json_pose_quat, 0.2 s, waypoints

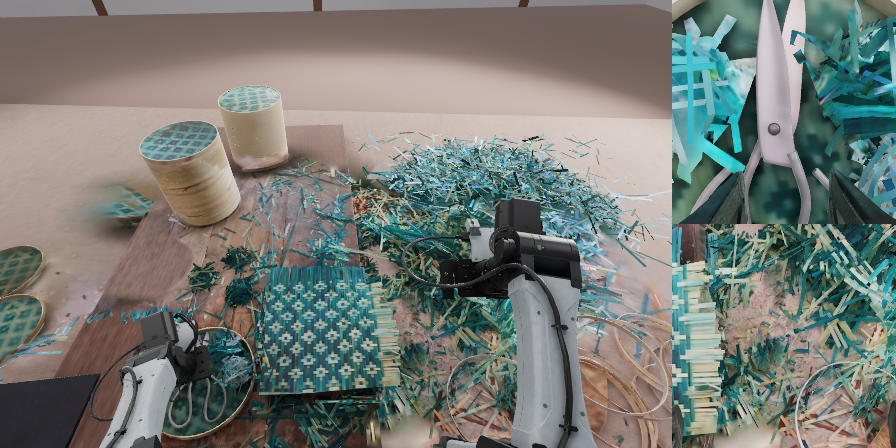R 277 -279 306, 44 1 -90, -1 -100 -2, 98. L 224 319 65, 35 9 -93, 27 -96 1, 43. Camera -79 -11 847, 70 -1 -71, -3 -100 -1
{"right": {"position": [0.277, -0.279, 0.306], "rotation": [0.009, -0.974, 0.008, -0.225], "gripper": 0.098}, "left": {"position": [0.224, 0.319, 0.065], "rotation": [0.020, -0.974, -0.133, -0.181], "gripper": 0.043}}

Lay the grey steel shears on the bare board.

{"left": {"position": [0.235, 0.329, 0.070], "rotation": [0.019, -0.974, -0.107, -0.201], "gripper": 0.042}}
